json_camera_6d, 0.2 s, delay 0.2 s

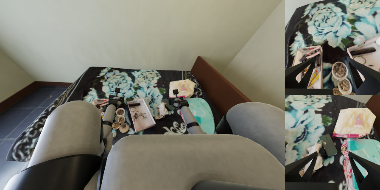R 323 51 816, 12 -8 99, 98 -13 -13, 89. L -252 35 803, -16 -9 98, 97 17 18, 89. Base. Camera 824, 2 -68 -73
{"right": {"position": [0.323, 0.051, 0.816], "rotation": [-0.143, -0.988, -0.061, 0.982, -0.134, -0.129], "gripper": 0.089}, "left": {"position": [-0.252, 0.035, 0.803], "rotation": [0.187, -0.980, -0.060, 0.968, 0.174, 0.179], "gripper": 0.089}, "base": [0.000, 0.000, 0.000]}

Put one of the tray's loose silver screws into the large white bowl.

{"right": {"position": [0.323, 0.051, 0.816], "rotation": [-0.144, -0.988, -0.062, 0.982, -0.135, -0.129], "gripper": 0.089}, "left": {"position": [-0.252, 0.035, 0.803], "rotation": [0.187, -0.980, -0.061, 0.968, 0.174, 0.179], "gripper": 0.089}, "base": [0.019, -0.004, 0.000]}
